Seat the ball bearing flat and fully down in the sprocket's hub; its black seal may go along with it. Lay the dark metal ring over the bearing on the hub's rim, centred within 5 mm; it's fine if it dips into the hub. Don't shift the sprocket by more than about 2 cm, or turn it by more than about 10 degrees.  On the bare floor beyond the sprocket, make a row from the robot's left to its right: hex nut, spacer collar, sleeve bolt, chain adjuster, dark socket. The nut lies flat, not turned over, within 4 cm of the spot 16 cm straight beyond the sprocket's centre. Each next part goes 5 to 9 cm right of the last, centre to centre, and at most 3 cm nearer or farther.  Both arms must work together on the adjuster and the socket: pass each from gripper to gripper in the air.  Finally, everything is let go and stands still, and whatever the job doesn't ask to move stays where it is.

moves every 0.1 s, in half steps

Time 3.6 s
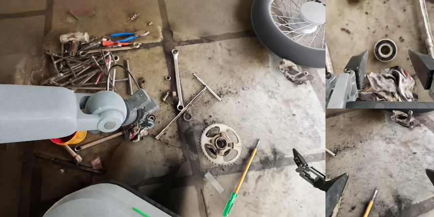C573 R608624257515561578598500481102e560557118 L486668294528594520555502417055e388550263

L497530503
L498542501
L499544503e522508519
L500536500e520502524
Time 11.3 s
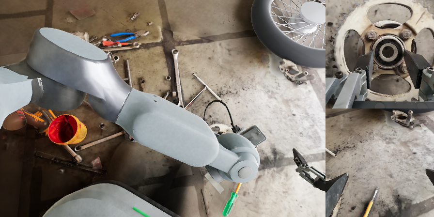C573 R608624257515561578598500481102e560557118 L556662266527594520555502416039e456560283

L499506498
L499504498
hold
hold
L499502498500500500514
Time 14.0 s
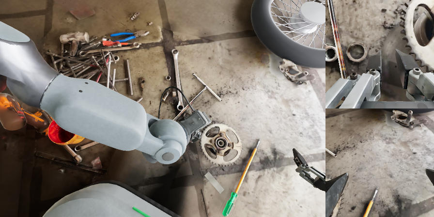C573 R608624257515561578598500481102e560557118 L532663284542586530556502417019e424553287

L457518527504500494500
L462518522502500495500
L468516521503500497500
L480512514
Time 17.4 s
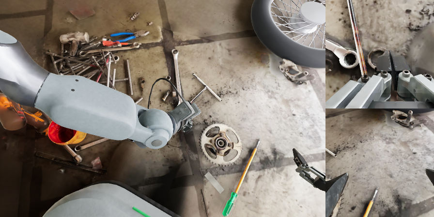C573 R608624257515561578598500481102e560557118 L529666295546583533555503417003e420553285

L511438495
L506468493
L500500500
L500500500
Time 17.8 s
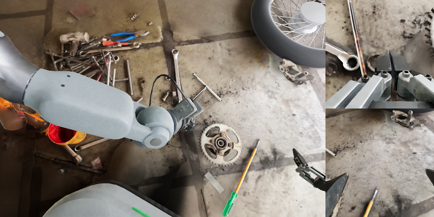C573 R608624257515561578598500481102e560557118 L530661294547582533555502417003e417552286

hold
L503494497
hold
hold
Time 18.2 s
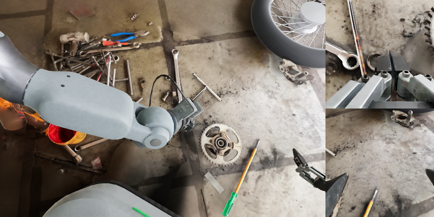C573 R608624257515561578598500481102e560557118 L529661294546582532555502417003e417552286

hold
hold
hold
L497502503499516503540
L494502505501532506540
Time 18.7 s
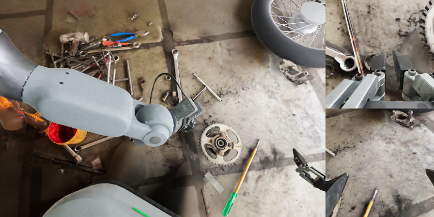C573 R608624257515561578598500481102e560557118 L530660293548583528548502412021e417550287

L485504516502538508540
L486506513500538509523
L485506516502538508512
L487506515501538506500
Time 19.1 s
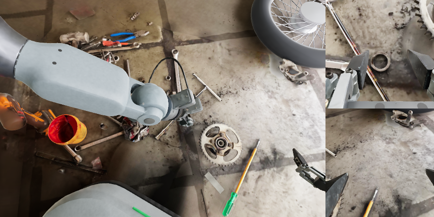C573 R608624257515561578598500481102e560557118 L529661294550585514521503402053e418542293

L484508514500538509500
L485508516502538508500
L488508517502538508500e517476518
L486510513502538508500e522480519
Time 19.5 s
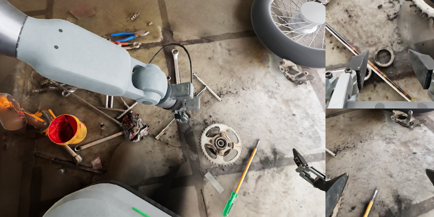C573 R608624257515561578598500481102e560557118 L527662296548588500493503400054e421536298

L489508514502538508500
L491508513502538508500
L492510515502538508500
L489514514500538509500
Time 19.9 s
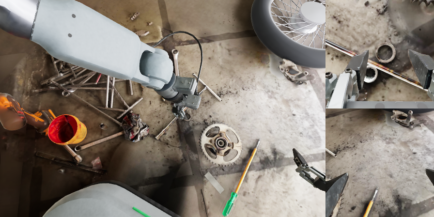C573 R608624257515561578598500481102e560557118 L526663296541590487465502406054e428532302

L492518512501526506500
L495518513502514504500e517508499
L493518503501508502500e507512497
L497516499
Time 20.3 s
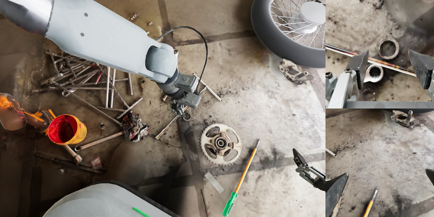C573 R608624257515561578598500481102e560557118 L526665298538591483456502410054e432532303

L498518496
L497514497
L497512499
L497510499
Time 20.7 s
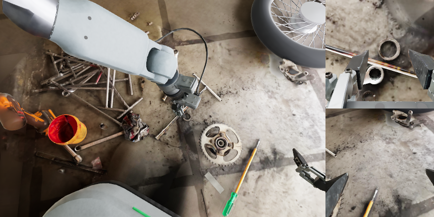C573 R608624257515561578598500481102e560557118 L526667298538591483456502410054e433533302

L498510496
L497506497
L497504499
L497504499
L497504497
L497504497
L497504497
L497504497
L497504497
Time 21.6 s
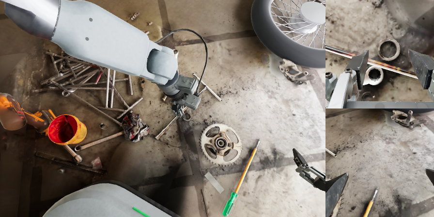C573 R608624257515561578598500481102e560557118 L526668298538591483456502410054e434533302

L497504499
hold
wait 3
L501514497
L505530496
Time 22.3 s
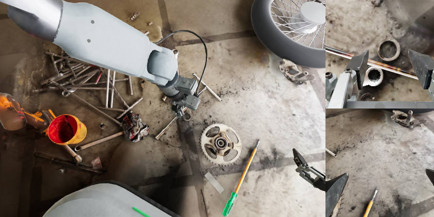C573 R608624257515561578598500481102e560557118 L527670297538591483456502410054e435534302

L504540494
L504544498
L503536501
L501526502
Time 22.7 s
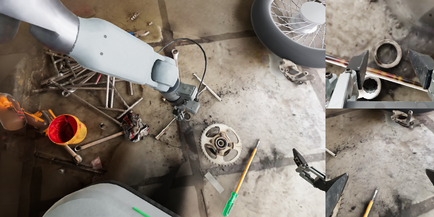C573 R608624257515561578598500481102e560557118 L528677296538591483455502410054e438539300

L500512504500500500480
L499506503500500500480
L499502503500500500486
L498500501500500500494
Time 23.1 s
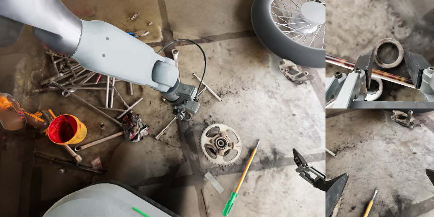C573 R608624257515561578598500481102e560557118 L528678296538591483455502411041e439540299

L497500499501500502494
L497500499501500502494
L498480501500500500504
L498460501
L503432501
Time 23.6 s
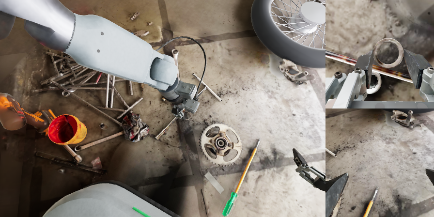C573 R608624257515561578598500481102e560557118 L526674297537591483455502410040e436537301

L506414499
L510420498e460468510
L510436498e469480504
L508466494
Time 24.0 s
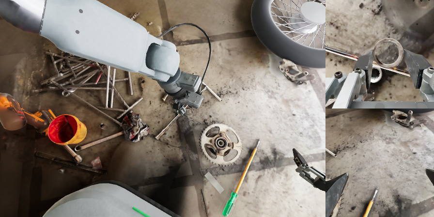C573 R608624257515561578598500481102e560557118 L527661297538591483455502410040e430531303

L505486497
L503494501
L503496501
L501496502
L501496502
L503496501
L503496501
L503496501
L503496501
L503496501
L503496501
hold
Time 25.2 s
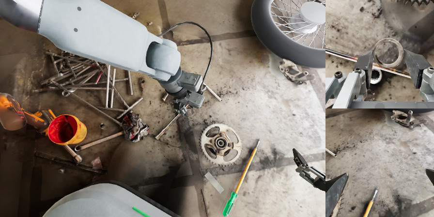C573 R608624257515561578598500481102e560557118 L528660296538591483455502411040e430531303

hold
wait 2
L510498489
L522498476
L544494457
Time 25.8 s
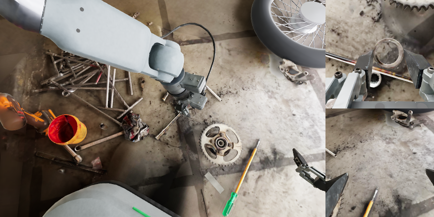C573 R608624257515561578598500481102e560557118 L530659294538591484456502410040e431531303

L552494445
L539496455
L537498456
L543498456
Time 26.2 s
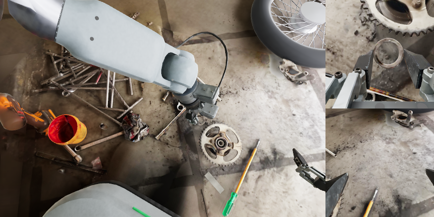C573 R608624257515561578598500481102e560557118 L539658286537591484456502410040e437534302

L552494445
L550494446
L550496446
L550496446
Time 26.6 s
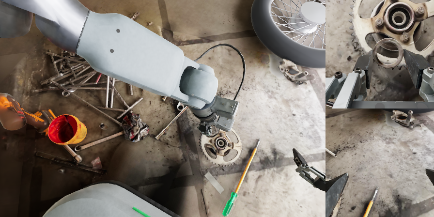C573 R608624257515561578598500481102e560557118 L549657276538591483455502410040e444538301

L542498454
L534502464
L529502471
L523504478e533496500
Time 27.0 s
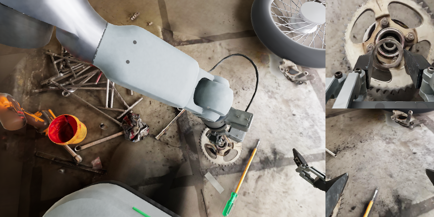C573 R608624257515561578598500481102e560557118 L556657268538591483455501410040e450540299

L512504488e529488504
L508508494
L507514497
L509514491
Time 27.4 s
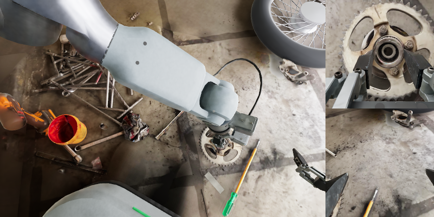C573 R608624257515561578598500481102e560557118 L558657266538591483455502411040e454539299

L505514491
L502516495e520494500
L501518497e521492501
L498516505
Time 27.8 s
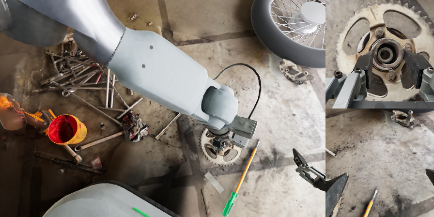C573 R608624257515561578598500481102e560557118 L559660265538591482455501411040e457539299

L499510507
L499506503
L500504500
L500504500
L500504500
hold
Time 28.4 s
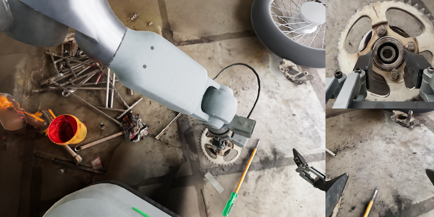C573 R608624257515561578598500481102e560557118 L559661266538591483455502410040e457539299

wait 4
L500502500
L500504500
L500506500
L500508500
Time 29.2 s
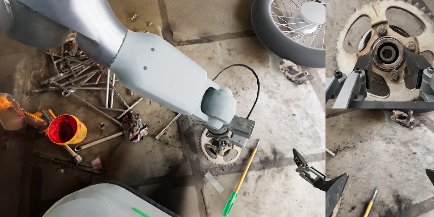C573 R608624257515561578598500481102e560557118 L559662266538591483455502411040e458539299

L500508500
L500506500e512492503
L500504500498500501514e511490504
L500500504501500502511
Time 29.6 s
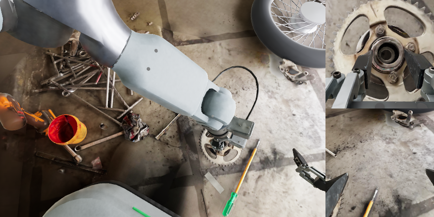C573 R608624257515561578598500481102e560557118 L559663265538591483455501411046e459539299

L498500505501500502508
hold
hold
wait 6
L497480503
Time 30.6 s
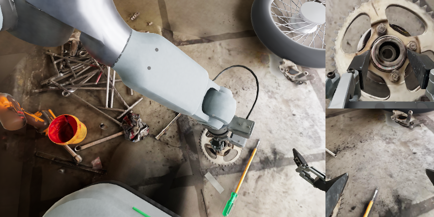C573 R608624257515561578598500481102e560557118 L558663266537591483455501411050e459538299

L493460510499498498500
L479462532498496496488
L467476548500494496488
L460488556500494496491
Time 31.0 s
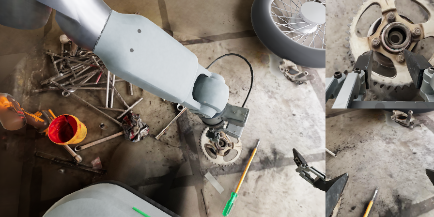C573 R608624257515561578598500481102e560557118 L553657273539591484458502409040e452534302

L461494553498494496500
L458502557498494496500
L458504561500494496500
L466506546
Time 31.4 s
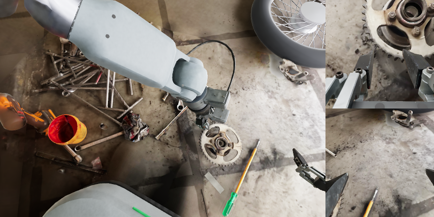C573 R608624257515561578598500481102e560557118 L546657283542589484462502408039e443531304

L468504546499496498500
L465504549498494496500
L453508570501492497500
L466506546
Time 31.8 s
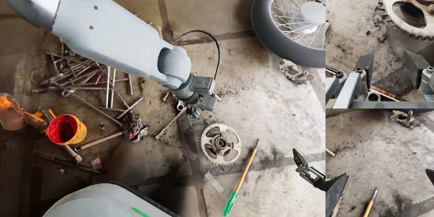C573 R608624257515561578598500481102e560557118 L539658292544588485465502406039e437529304

L469504547501494497500
L465504552498494496500
L452508567499492498500
L467508548e471504494
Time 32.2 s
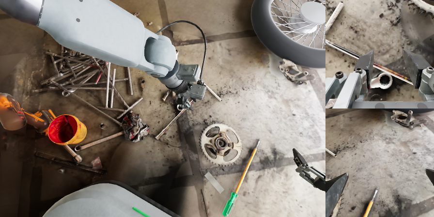C573 R608624257515561578598500481102e560557118 L531659304546588486469502405039e431528304

L469506547501496497500e472508491
L466504551499494494500
L452508567500492496500
L465508547499494498500
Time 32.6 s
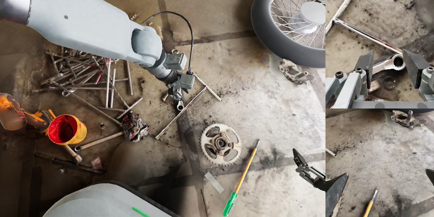C573 R608624257515561578598500481102e560557118 L525660312549586487472502404039e426528303

L469506547499494498500
L466504551498494496500
L452508568501492497500
L465506549502494499500
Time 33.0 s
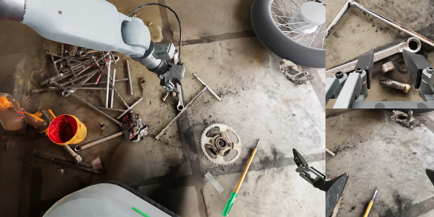C573 R608624257515561578598500481102e560557118 L517661324551585489476502403039e423529302

L466506546499494498500
L465504549498494496500e486516489
L452510568501490497500e485518487
L465506549501492497500
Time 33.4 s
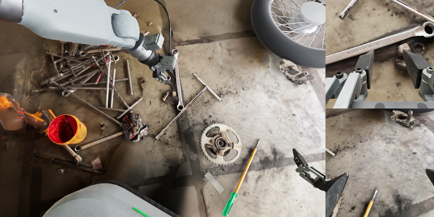C573 R608624257515561578598500481102e560557118 L510662333553584491480502402039e421531301

L468508546499494498500
L470506545498496496500
L465510549501494497500
L470508540
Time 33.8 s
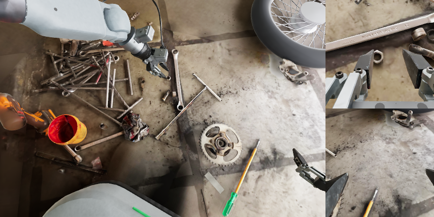C573 R608624257515561578598500481102e560557118 L504663342555583492483502402039e422533300

L484506523
L493510519499498498500
L495514513
L491516513
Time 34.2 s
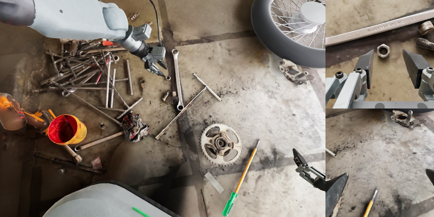C573 R608624257515561578598500481102e560557118 L503665345556583492483501401039e425535300

L493514514500496500500
L496510511
L501510502
L503512501
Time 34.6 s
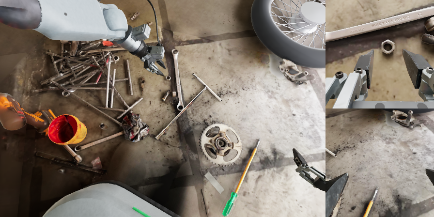C573 R608624257515561578598500481102e560557118 L502667347556583492485501401039e427537299

L504510498
L502508499
L502506499
L503504497
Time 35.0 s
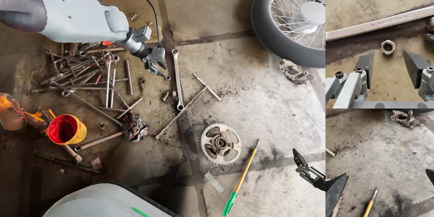C573 R608624257515561578598500481102e560557118 L502668347555583493485501401039e428538299

hold
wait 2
L507514497
L514528496
L517538494500498500500
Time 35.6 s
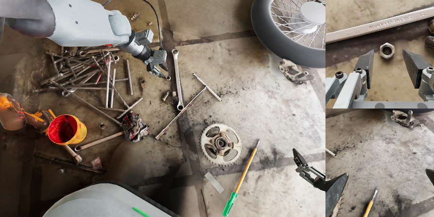C573 R608624257515561578598500481102e560557118 L505672346556582492485501401039e432541298

L514542498
L507534501
L503526501
L496512506500498500461
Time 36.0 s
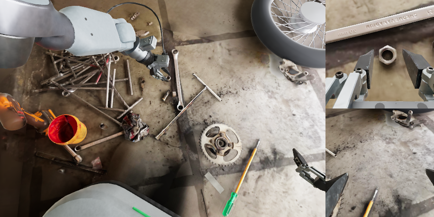C573 R608624257515561578598500481102e560557118 L507677345556582493485501401034e438547295

L497504503500498500461
L497500503500498500473
L498500501500500500478
L500500500500500500479
L500500500500500500478
L500484500
